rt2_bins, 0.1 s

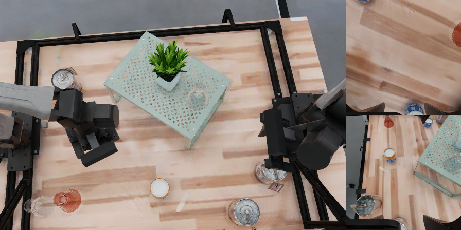R -118 -257 250, 3 65 -76, 100 -5 -1, 74. L -2 209 112, -14 -5 -99, -43 91 1, 74. Camera -267 -17 993, 32 -2 -95, -5 -100 0

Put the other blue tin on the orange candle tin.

0 128 128 128 128 128 128 0 143 144 127 124 132 146 2
